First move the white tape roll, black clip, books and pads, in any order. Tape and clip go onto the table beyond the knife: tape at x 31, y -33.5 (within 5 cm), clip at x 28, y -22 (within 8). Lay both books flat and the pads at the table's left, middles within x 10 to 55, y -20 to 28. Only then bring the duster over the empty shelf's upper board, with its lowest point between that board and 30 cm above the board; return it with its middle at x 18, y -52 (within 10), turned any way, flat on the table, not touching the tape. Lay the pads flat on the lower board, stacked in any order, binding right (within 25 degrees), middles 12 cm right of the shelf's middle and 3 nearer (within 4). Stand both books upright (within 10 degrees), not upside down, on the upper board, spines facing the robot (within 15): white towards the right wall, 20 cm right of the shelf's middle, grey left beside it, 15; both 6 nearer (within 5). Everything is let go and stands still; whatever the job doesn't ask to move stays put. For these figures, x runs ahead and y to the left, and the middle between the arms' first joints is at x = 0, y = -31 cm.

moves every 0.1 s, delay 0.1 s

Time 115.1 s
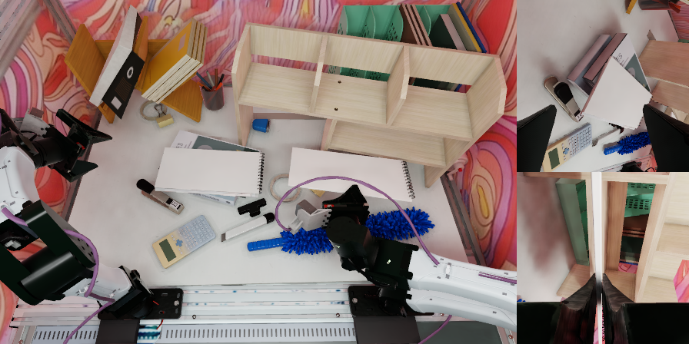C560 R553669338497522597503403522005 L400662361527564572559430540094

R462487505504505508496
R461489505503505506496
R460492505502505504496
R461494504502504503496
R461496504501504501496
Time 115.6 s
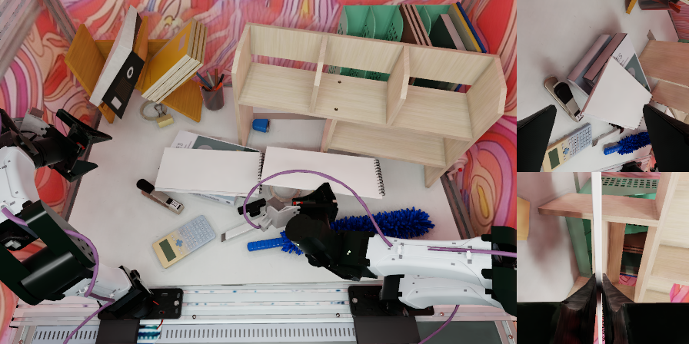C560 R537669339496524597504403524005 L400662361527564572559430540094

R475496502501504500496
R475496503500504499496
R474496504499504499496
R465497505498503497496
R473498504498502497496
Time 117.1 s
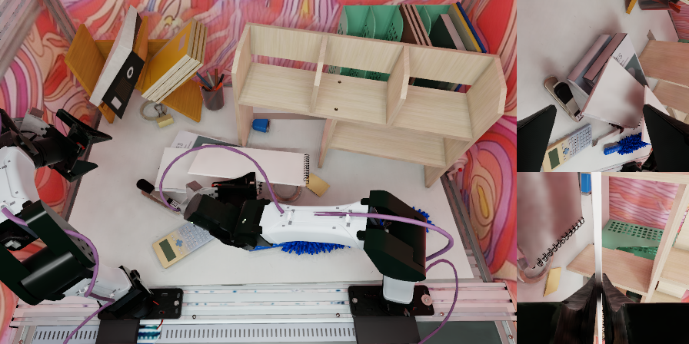C560 R492669347496539592504408539005 L400662361527564572559430540094

R470497505494500496496
R469497506494500496496
R476497505495500496496
R476498506497501498496
R480500506498501498496
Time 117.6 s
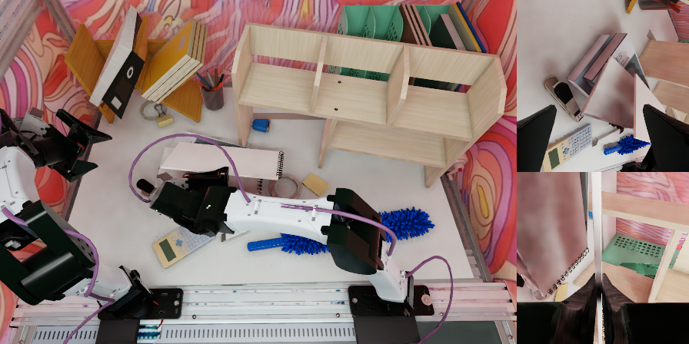C560 R477668350494545589505411545005 L400662361527564572559430540094

R478499507
R486499505
R492502505500501498496
R496504505501501499496
R494504507
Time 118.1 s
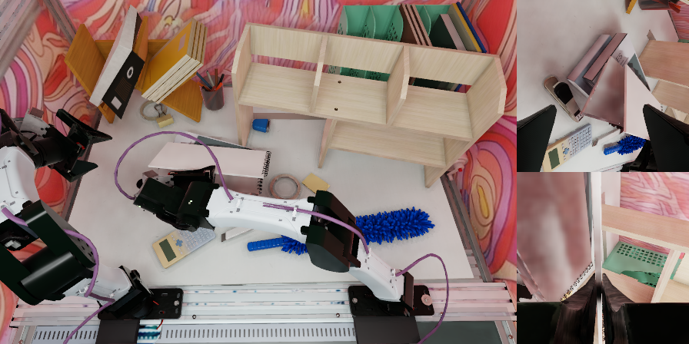C560 R468670352494547588505412547005 L400662361527564572559430540094

R495503507502502501496
R495502507503502501496
R497501506503502501496
R497500506503502502496
R497501507503502502496
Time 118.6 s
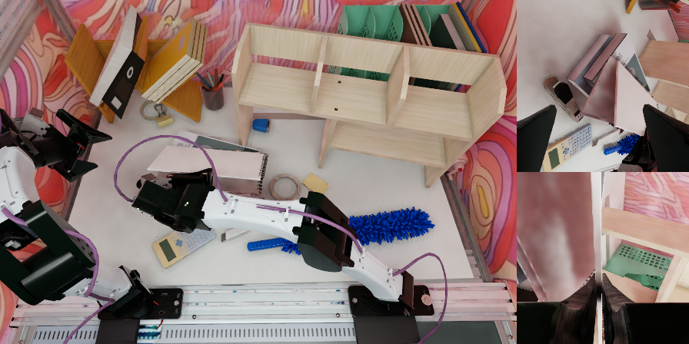C560 R466674352494547588504412548005 L400662361527564572559430540094

R497501507503502501496
R498500507503502501496
R499497506503502501496
R500494506503502501496
R501493505
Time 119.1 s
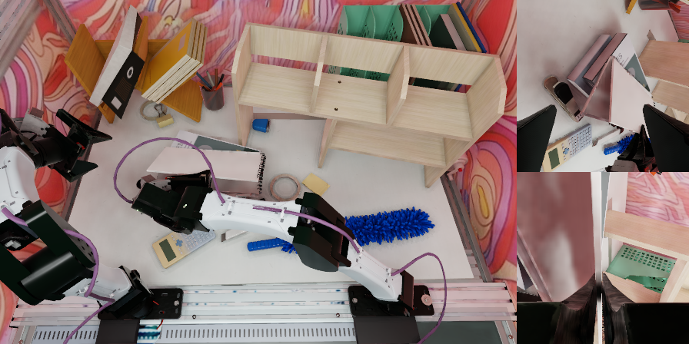C560 R465676353494547588505412547005 L400662361527564572559430540094

R501493505
R501493505
R501493505
R501493505
R501493505
R502493505
R502494504
R503495503
R503495503
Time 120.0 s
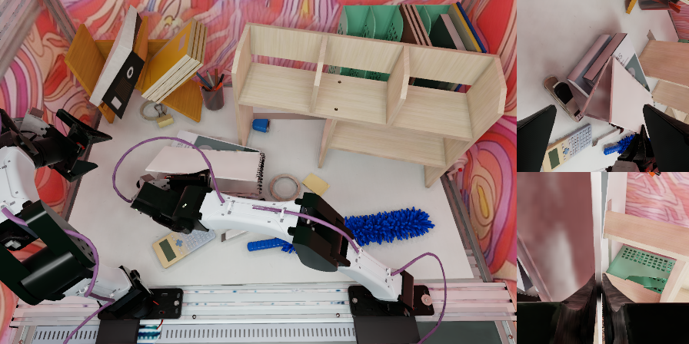C560 R465676353493547588505412547005 L400662361527564572559430540094

R503495503
R503495503
R503495503
R503495503
R503495503
R502495503
R502496503
R501497503
R501498502
R501499502
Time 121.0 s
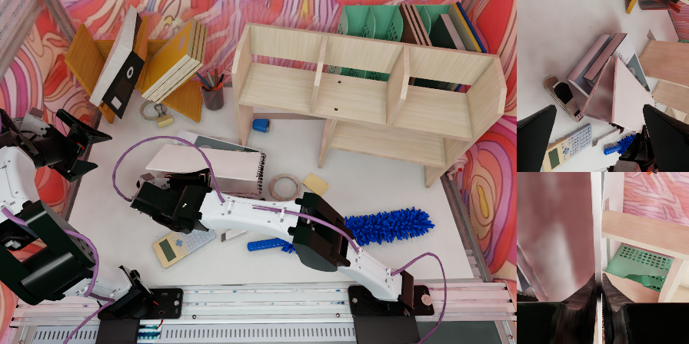C560 R465675353494545589506411546005 L400662361527564572559430540094

R501499501
R501499501
R501499501
R502505499497500499540
R503511496494499499540
R503516492491500499540
R504522489489500498528
R504522482489500498524
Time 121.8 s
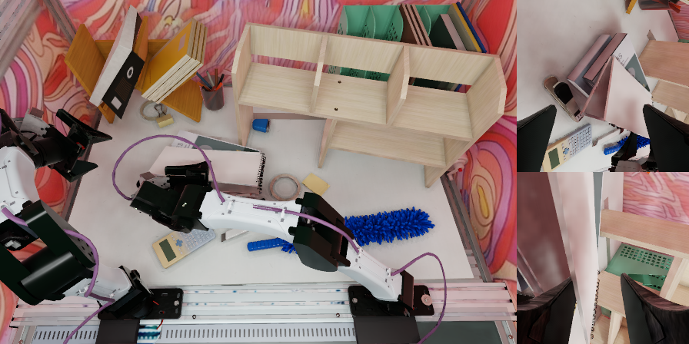C560 R465674353495546589507412546050 L400662361527564572559430540094

R504523476489500498514
R502522468489499497500
R500520461488498497500
R497516455486495498500
R498512452483493499500
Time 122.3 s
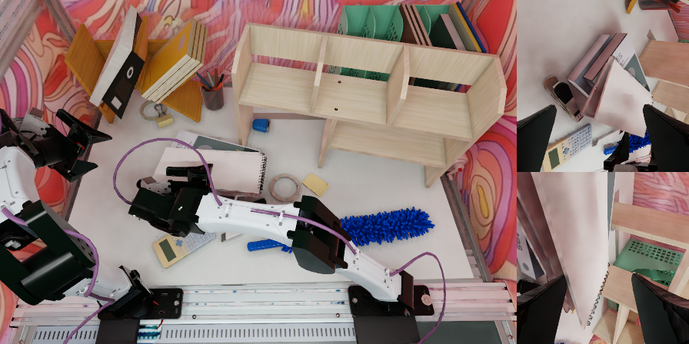C560 R466677348496550586508414550069 L400662361527564572559430540094

R502510457479490501500
R507506462475489504500
R514501468472488506500
R518497470471487508500
R521498471470486509500
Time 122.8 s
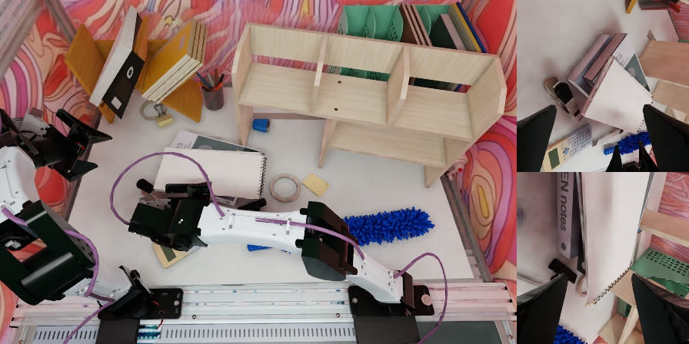C560 R467679336488565575504425566069 L400662361527564572559430540094

R525504473469486508500
R528509472468485507500
R529511470468484507500
R530511466468483508500
R530510463469482509500
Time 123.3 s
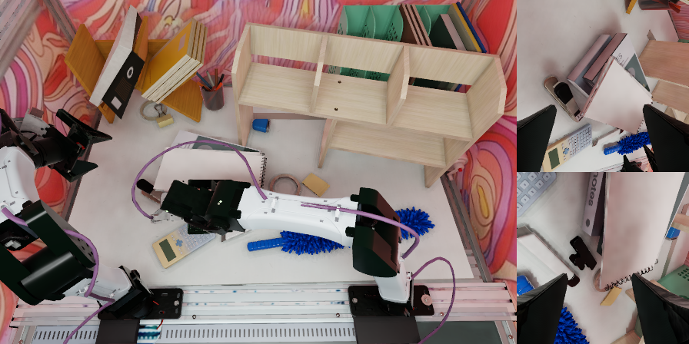C560 R478678331475582552502447585069 L400662361527564572559430540094

R531510461469482510500
R532510459469481510500
R534511459470482510500
R536512458470483510500
R535513460473485510500
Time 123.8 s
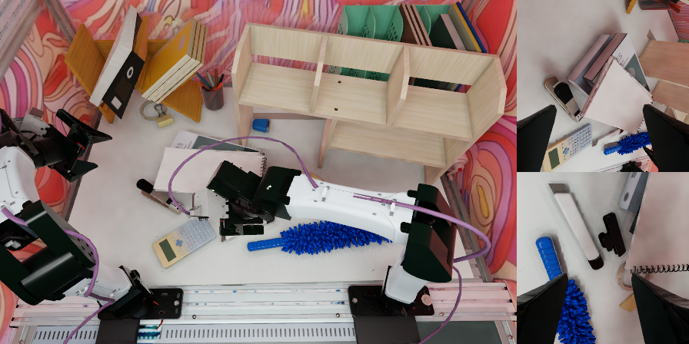C560 R493680325463590524495472596069 L400662361527564572559430540094

R532513463475487510500
R524512466479488509500
R514515470483490507500
R507518472486491505500
R504519474487492504500
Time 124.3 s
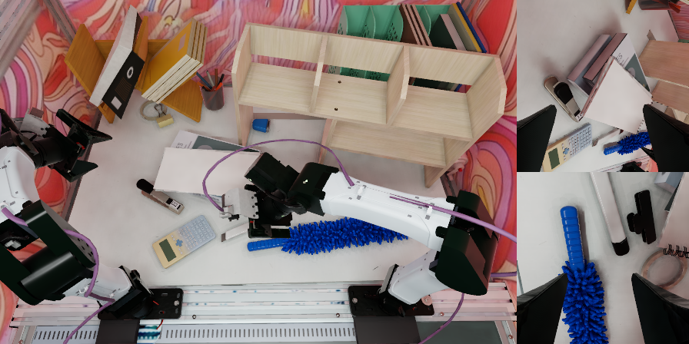C560 R505684320456589507491488599069 L400662361527564572559430540094

R505518476488493504500
R505515479489494504500
R505514479490495503500
R504513479490495503500
R504513478490495503500
